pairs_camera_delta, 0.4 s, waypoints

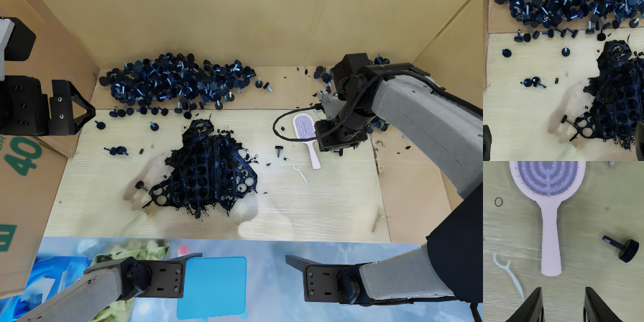R 222 -39 572, 1 33 94, 98 -17 5, 29. L -284 -78 335, 1 -17 99, 100 3 -1, 98. Camera 607, -1 -34 -94

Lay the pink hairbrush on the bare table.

R: position x=-14 y=-30 z=+4 rotation rx=-0.6 ry=+0.1 rz=+0.1
